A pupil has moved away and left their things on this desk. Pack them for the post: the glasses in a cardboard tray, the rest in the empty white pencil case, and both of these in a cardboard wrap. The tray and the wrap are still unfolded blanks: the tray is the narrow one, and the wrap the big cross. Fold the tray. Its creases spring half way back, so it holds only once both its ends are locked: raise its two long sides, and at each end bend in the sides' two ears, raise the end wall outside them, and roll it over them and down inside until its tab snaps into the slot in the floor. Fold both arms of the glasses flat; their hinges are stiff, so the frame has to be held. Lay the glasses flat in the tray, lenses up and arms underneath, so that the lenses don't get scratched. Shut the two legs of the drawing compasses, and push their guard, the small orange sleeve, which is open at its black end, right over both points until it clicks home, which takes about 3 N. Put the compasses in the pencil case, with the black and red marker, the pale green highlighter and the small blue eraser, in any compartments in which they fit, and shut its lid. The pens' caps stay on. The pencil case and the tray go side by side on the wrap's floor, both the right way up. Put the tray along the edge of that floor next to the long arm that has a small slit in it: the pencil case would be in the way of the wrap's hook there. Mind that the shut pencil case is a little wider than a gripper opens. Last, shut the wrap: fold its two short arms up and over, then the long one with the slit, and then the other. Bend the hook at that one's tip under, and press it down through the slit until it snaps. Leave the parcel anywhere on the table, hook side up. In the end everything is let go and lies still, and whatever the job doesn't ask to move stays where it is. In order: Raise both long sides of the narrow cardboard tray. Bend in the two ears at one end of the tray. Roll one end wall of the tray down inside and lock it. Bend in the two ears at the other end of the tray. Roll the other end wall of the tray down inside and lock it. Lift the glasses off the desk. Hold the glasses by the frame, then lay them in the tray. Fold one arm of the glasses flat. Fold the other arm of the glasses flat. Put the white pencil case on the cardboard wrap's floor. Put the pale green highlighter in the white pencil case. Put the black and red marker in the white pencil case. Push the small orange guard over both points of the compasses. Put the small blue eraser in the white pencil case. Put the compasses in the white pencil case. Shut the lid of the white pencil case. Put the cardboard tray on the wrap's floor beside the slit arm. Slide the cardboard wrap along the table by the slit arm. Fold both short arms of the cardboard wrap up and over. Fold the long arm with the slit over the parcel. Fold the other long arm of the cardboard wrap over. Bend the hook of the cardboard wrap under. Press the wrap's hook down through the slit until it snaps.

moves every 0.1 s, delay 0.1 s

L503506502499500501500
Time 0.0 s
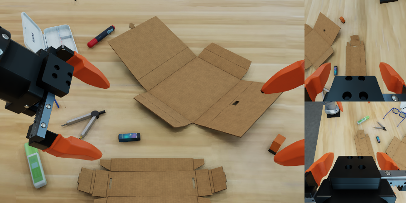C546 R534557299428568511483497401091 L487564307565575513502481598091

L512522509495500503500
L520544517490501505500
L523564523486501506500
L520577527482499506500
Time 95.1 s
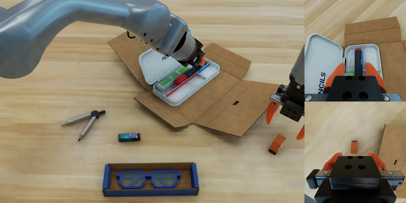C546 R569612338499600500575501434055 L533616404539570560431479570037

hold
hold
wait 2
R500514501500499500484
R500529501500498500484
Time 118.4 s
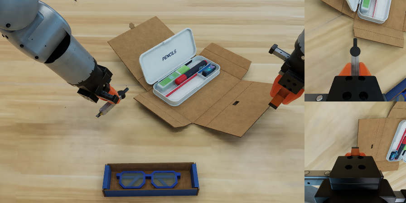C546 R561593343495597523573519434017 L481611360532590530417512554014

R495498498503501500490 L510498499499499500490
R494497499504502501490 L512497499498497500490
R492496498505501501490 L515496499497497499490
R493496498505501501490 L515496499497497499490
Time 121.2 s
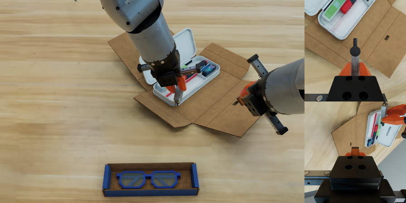C546 R545590340495575565556556439017 L518604359535592519406534509014

R495503498503501500490 L512502498497497499490
R495503499504501500490 L512502499498498499490
R495503499505501501490 L514501498497496499490
R494503498504501501490 L516501498496495499490
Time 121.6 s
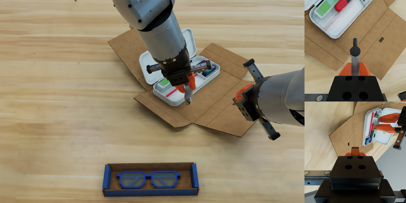C546 R543591340495571570554561442017 L523604359536592517407536501014

R494503498504502501490 L517502498496496499490
R493503498505502501490 L516502499497496498490
R494504497505502500490 L516502498497496498490
R496503498503501500490 L512501498498497499490
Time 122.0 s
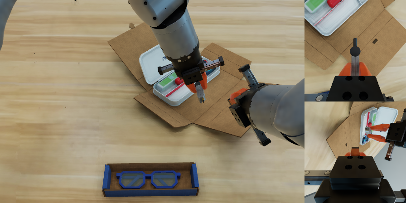C546 R541592339497566575551566445017 L529604359537592515408538493014

R493503498505501501490 L506502498
R491503498508503502490 L502502498
R490506496508503501490 L501502499
R491505497507502500490 L501501499
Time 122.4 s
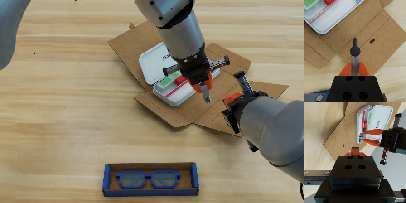C546 R538592339498558582547572450017 L531604359538592515408539492014

R492505497506502500490 L501502499
R492504498506502501490 L501502498
R493504498505502501490 L501501499
R494503498505502501490
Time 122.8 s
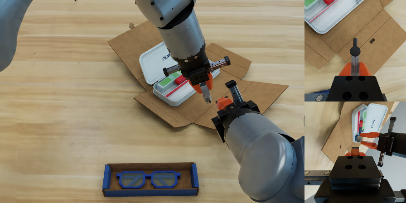C546 R535593338501550586544577455017 L531604359537592515408539492014

R494503498505501500490
R494503498504501500490
R496503499
R496502499503501501490
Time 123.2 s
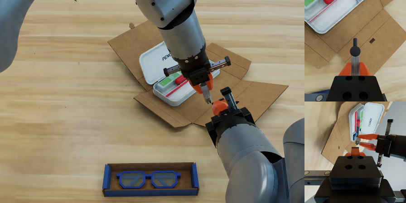C546 R533594338502545589543580458017 L531604359537592514408539492014

R496501499504502501490
R495503498504501500490
R494502499504501501490
R495503499504501501490
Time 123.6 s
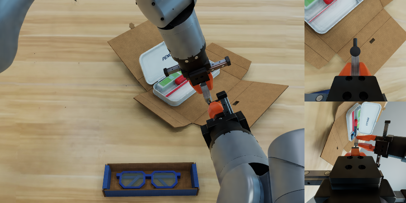C546 R531594337503540592540583462017 L531604359537592514408539492014

R495502499504501500490
R495502499503502500490
R495502499503502501490
R496502499
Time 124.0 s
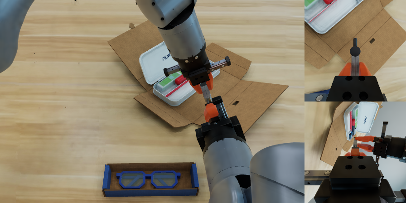C546 R530595337505536593539585465017 L531604359537592514408539492014

R498502499
hold
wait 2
R500501502
R500502504501499500490
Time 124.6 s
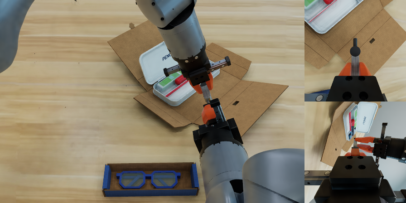C546 R529595337505534594538586466017 L531604359537592514408539492014

R501503505
R503503505
R502502505501500500490
R502503505
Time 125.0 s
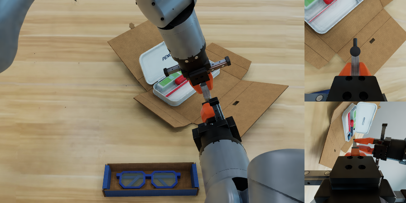C546 R529596339504533594538587468017 L531604359537592514408539492014

R502503505
R502502504
R502503504
R501503505
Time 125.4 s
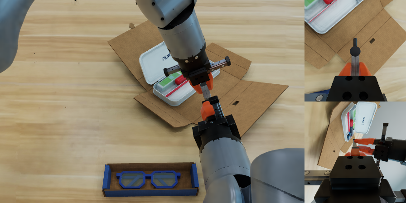C546 R529596340504533594538587468017 L531604359537592514408539492014

R501503505
R501502504
R502502504
R502503505
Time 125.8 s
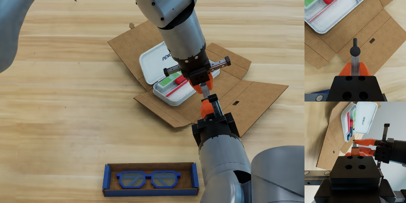C546 R529597342504533594538587468017 L531604359537592514408539492014

R502503505
R501502504
R501502504
R501503505
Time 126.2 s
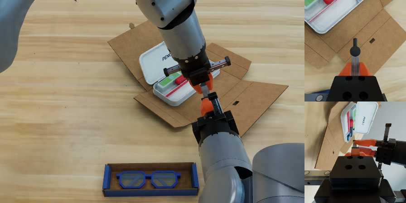C546 R529597344504533594538587468017 L531604359537592514408539492014

R502503506
R502502505
R501502504
R501502505
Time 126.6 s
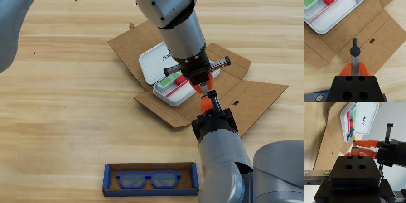C546 R529598346504533594538587468017 L531604359537592515408539492014

R501502505
R501502504
R501502504
R501502505
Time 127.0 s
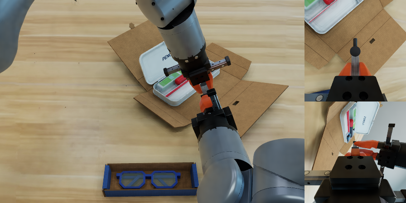C546 R530599347504533594538587468017 L531604359537592515408539492014

R501503506
R500502505
R501502504
R501502505
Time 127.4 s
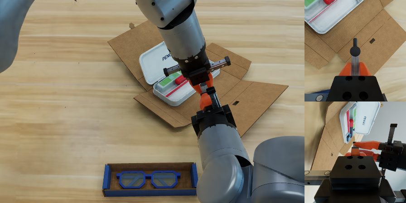C546 R530599349504533594538587468017 L531604359537592515408539492014

R501503506
R500500500 L501500498
R500500500 L502500496
L501499497
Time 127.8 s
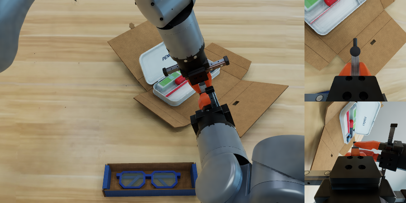C546 R529600349504533594539586468017 L530604359537592515408538492014

R500499502 L501498498
L501499498
R500499502500500501516 L501499498
R500500501500500501516 L501499497
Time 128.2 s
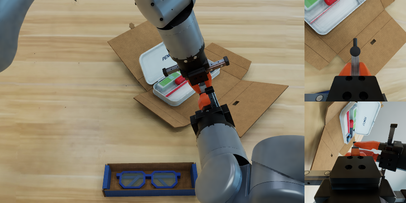C546 R529600350504533594539587468019 L530604359537592515408538492014

R500500501500500500512 L501499498
L500498502
L500499502
hold
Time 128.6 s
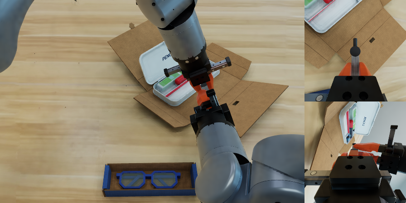C546 R529600350504533594538587468031 L531604358537592514408539492014

hold
R500498493
R500496488
R498494487
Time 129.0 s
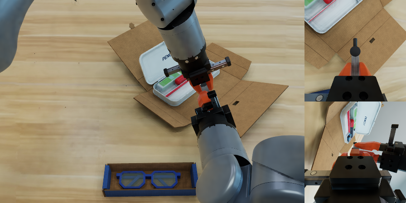C546 R530599348504533594539586468031 L531604358537592514408539492014

R498495489
R498495491
R498496493
R498497494
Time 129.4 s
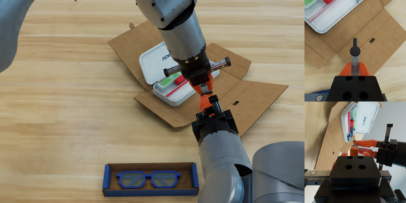C546 R529598344504533594539587468031 L531604358537592514408539492014

R499497494
R499497494
R499497495
R499498496
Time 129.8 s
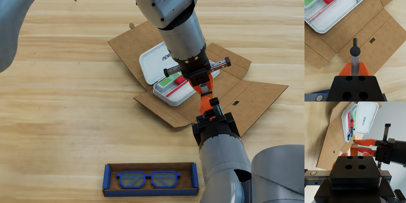C546 R529597342504533594539586468031 L531604358537592514408539492014

R499498498
R499499499
hold
hold
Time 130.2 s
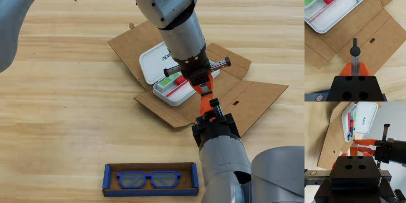C546 R529597341504533594539587468031 L531604358537592514408539492014

L500500501
L499502505502504500490
L499506510504508501490
L498509514505511502490
L499511517507514502490
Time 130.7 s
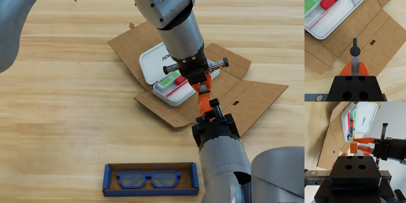C546 R529597341504533594539587468031 L531606362537591515407537504014

L498513520508516501490
L497515522509517502490
L495516524510518503490
L495516524511519503490
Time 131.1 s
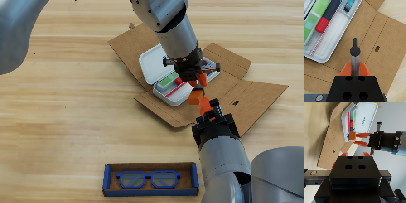C546 R529597341504533594539587468031 L530611372539590518411532534014

L494515524510518503490
L493516522509517503490
L494514521509516502490
L494513518508514503490
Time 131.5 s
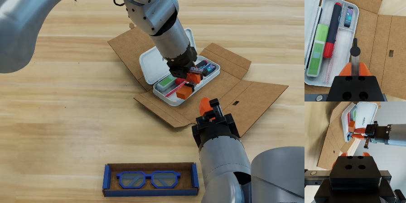C546 R529597341504533594539587468031 L528616380541589521421523557014

L495511514507511503490
L497508511506508502490
L497505506503505501490
L498502502
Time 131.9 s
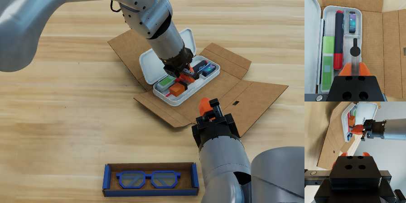C546 R529597341504533594539587468031 L526620386541588524430514571014

hold
hold
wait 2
L500506500
L500512500
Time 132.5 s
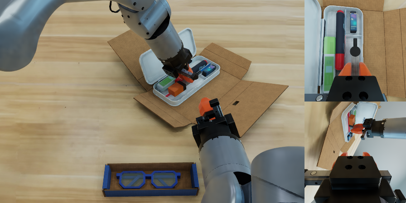C546 R529597341504533594539587468031 L526621387542588524431514571014

L499514499
L499511499
L500507499
L500503500500500500514
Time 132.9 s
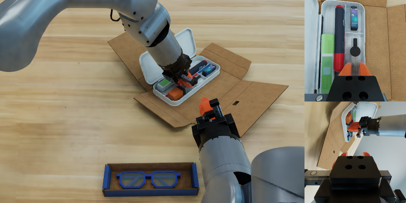C546 R529597341504533594539587468031 L526625386542588524431514571014

L500501500500500500508
L500500500500500500505
hold
hold
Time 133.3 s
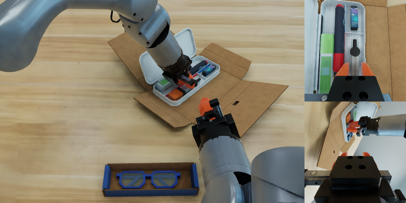C546 R529597341504533594539587468031 L526625386542588524431514571022

hold
L500494499
L500487500
L501478501500500500512
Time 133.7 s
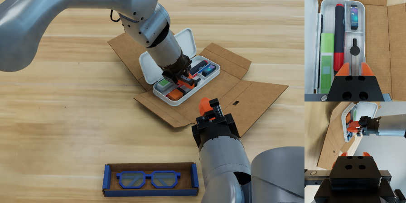C546 R529597341504533594539587468031 L526624386541588523431514571022

L501473501500500500512
L497467507503500497474
L493463514505500495468
L489459517506500495481
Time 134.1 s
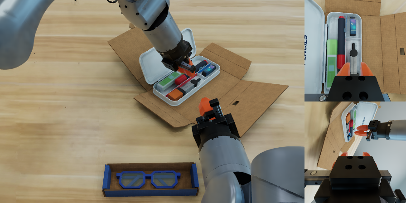C546 R529597341504533594539587468031 L524611389544586525431514572000

L489459517506500495500
L490459516506500495500
L489458517506499495500
L493474509503499497500
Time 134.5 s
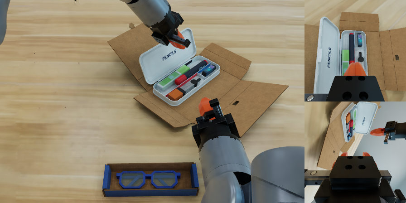C546 R529597341504533594539587468031 L520596395549581532432512572000

L498490503
hold
hold
hold
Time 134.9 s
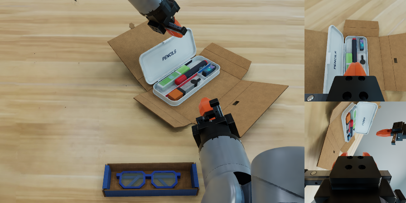C546 R529597341504533594539587468031 L519593396550580533432512572000

hold
L499503504501503499500
L493509516504508497500
L482517531507512496500
L472521538510514496500
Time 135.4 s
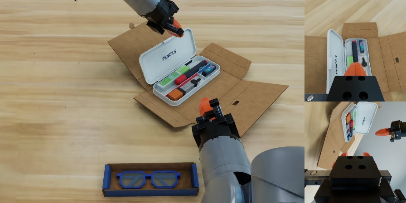C546 R529597341504533594539587468031 L518596402557576531442510581000

L468522538512515495500
L469518531511512496500
L476512520507507498500
L489506507502502499500
